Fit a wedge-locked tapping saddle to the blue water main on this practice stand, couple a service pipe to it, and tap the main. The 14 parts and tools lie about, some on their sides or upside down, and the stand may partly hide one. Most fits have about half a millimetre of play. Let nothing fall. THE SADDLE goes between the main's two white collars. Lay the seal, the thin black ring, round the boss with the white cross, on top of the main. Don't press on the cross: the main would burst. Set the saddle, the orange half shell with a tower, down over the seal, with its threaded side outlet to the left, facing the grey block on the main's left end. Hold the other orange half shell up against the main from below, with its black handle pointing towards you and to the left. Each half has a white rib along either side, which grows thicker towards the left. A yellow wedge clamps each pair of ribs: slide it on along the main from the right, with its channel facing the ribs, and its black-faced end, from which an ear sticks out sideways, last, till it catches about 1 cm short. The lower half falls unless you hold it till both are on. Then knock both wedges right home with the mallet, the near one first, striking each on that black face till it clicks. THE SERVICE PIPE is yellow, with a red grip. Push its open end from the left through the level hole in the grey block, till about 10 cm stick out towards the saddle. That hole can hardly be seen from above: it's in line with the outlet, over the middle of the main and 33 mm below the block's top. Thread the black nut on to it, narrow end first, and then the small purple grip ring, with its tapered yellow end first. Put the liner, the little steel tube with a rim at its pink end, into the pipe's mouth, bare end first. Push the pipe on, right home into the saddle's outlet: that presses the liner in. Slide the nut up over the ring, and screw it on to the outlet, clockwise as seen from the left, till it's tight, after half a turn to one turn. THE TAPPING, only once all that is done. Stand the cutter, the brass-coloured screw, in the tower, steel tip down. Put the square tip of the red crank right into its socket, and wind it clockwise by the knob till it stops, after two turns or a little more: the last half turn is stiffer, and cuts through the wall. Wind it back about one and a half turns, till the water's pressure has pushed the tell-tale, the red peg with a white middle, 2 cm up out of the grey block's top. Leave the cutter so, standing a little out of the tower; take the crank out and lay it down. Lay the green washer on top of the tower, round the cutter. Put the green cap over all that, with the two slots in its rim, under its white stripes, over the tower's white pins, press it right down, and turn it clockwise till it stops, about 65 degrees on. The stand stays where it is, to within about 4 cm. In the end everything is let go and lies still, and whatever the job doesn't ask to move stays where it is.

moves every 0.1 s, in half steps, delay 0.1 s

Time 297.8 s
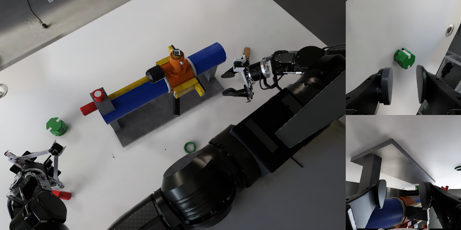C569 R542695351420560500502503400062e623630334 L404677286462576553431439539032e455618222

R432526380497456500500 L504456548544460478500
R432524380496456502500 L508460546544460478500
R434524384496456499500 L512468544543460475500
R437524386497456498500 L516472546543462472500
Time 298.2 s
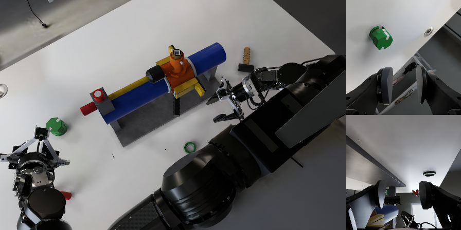C569 R530703325428563472536500407062e614643332 L403666295453562563416447489032e455618222

R441516404499464502500 L514470548545462473500
R451512419500470503500 L514466548546462474500
R467510443503476500500e451520519 L514468542546464474500
R476508458501482498500e458508526 L513472539543464475500
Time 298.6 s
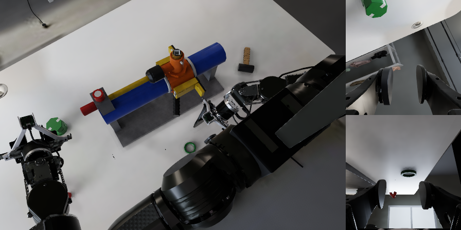C569 R521706307436563456556499417062e604651332 L404658303443549566418472450032e456623223

R486504485503490500500 L510480530537468477500
R493502502 L513482527533476479500
L508488516523480485500
R500500500 L506494512516484489500e509532512
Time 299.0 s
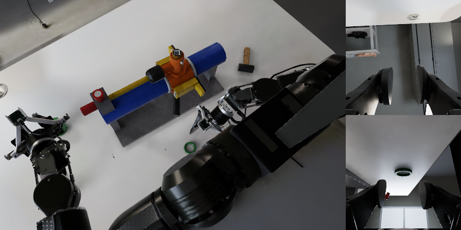C569 R520706305438564455559500420062e600651335 L404654306435542563429495430032e456628226

Re494496511 L508500509508494493500e507524508
Re496494512 L508502509
L508506503
L506504502
